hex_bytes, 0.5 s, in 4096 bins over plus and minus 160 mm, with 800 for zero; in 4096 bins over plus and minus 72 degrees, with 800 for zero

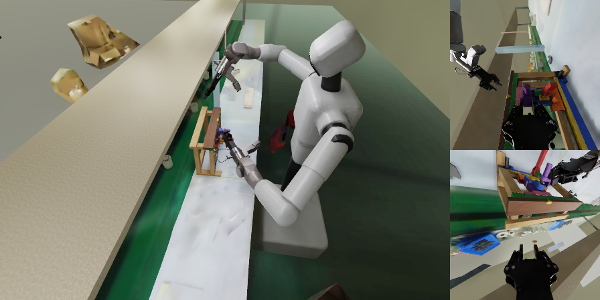R -106 583 988, -57 71 -41, 19 -38 -91, 29. L -1 742 859, -39 -2 92, -2 100 1, 24. Camera 906, 0 71 70, 100 0 0

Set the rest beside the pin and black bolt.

8008008008008008009367C180D81F800800800FFF
